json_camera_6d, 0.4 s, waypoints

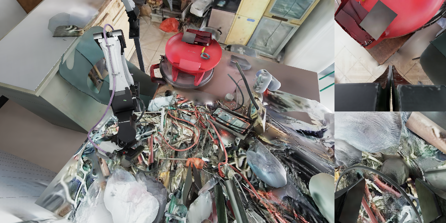R -172 184 660, -26 92 30, -90 -35 28, 83. L 23 -615 943, 43 88 22, -89 45 -5, 0. Camera 810, 0 -45 -89
{"right": {"position": [-0.172, 0.184, 0.660], "rotation": [-0.362, 0.199, -0.911, -0.896, -0.346, 0.280], "gripper": 0.083}, "left": {"position": [0.023, -0.615, 0.943], "rotation": [0.144, 0.171, -0.975, -0.891, 0.451, -0.052], "gripper": 0.000}}

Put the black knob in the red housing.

{"right": {"position": [-0.182, 0.219, 0.702], "rotation": [-0.353, 0.308, -0.884, -0.881, -0.428, 0.203], "gripper": 0.083}, "left": {"position": [0.023, -0.615, 0.943], "rotation": [0.143, 0.172, -0.975, -0.890, 0.452, -0.051], "gripper": 0.000}}
